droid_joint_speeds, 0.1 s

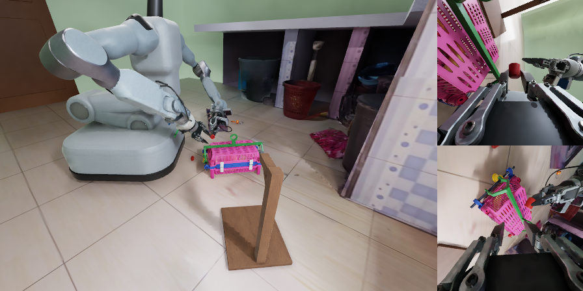R joints -110 14 15 130 -73 -4 -15, 249 -174 247, 49 46 -74, 23 75 62, 44. L joints 27 -47 58 -87 -100 28 30, 264 -84 223, -14 -94 -30, -21 -26 94, 24. Camera 328 -1060 712, -2 87 -49, 100 3 0

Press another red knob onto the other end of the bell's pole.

[0.52, 0.44, -0.09, 0.14, 0.94, 0.24, -0.92, 0.56, -0.07, 0.13, 0.11, 0.04, 0.40, -0.06, 0.26, 1.00]
